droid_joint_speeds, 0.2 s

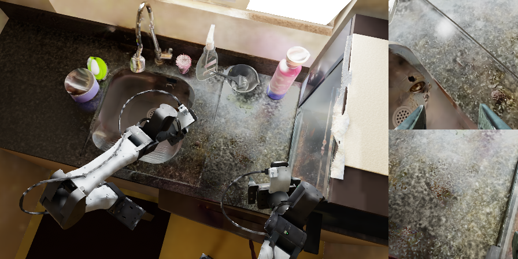R joints -1 73 71 -52 -27 -32, 323 -158 245, 54 45 -71, 64 -77 0, 98. L joints -8 73 48 -21 2 15, 356 175 145, 68 -12 -72, -34 -92 -16, 39. Camera 79 -62 1118, 27 19 -94, 56 -83 0

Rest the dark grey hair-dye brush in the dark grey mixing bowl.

[0.00, 0.00, 0.00, 0.00, 0.00, 0.00, 0.00, 0.00, 0.01, 0.01, 0.00, 0.00, 0.00, 0.59]
